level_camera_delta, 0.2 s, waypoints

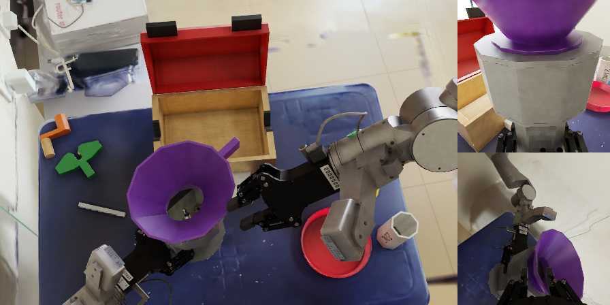R 18 664 173, -82 51 -25, -55 -59 59, 25. L -77 859 196, 72 16 67, 68 -1 -73, 54. Camera 988, 0 93 36, 100 0 0

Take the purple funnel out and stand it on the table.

R486508498499499499499 L500500500500500500484
